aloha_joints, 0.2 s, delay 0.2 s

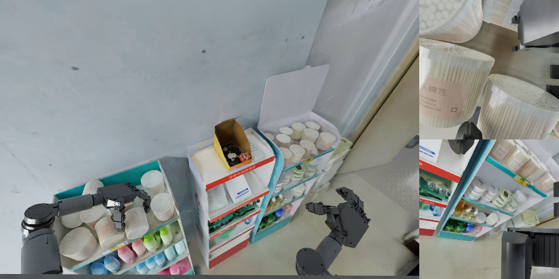R joints -107 90 -131 86 70 97 134, 422 -455 109, 72 16 -67, -17 98 5, 124, tips -60 -28 152, -103 -169 146, -78 -190 142, -6 -90 64. L joints -88 -92 -130 89 -60 -85 -100, 395 321 60, -56 -4 -83, 81 -24 -54, 107, tips -60 57 144, -85 177 130, -65 205 125, -11 105 32. Torso joints 386. Base. Camera 55 1 778, 75 0 -66, 0 -100 0
[-1.538, -1.599, -2.271, 1.547, -1.043, -1.485, -1.739, 0.83, -0.060, 0.057, 0.144, -0.085, 0.177, 0.130, -0.065, 0.205, 0.125, -0.011, 0.105, 0.032, -1.869, 1.577, -2.292, 1.502, 1.225, 1.694, 2.347, 1.00, -0.060, -0.028, 0.152, -0.103, -0.169, 0.146, -0.078, -0.190, 0.142, -0.006, -0.090, 0.064, 0.386, 0.000, 0.000, 0.000]

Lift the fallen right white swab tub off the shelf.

[-1.543, -1.599, -2.265, 1.538, -1.042, -1.479, -1.737, 0.61, -0.058, 0.062, 0.141, -0.082, 0.170, 0.130, -0.046, 0.169, 0.130, -0.011, 0.105, 0.032, -1.869, 1.577, -2.292, 1.502, 1.225, 1.694, 2.347, 1.00, -0.060, -0.028, 0.152, -0.103, -0.170, 0.146, -0.079, -0.190, 0.142, -0.006, -0.090, 0.064, 0.386, 0.000, 0.000, 0.000]
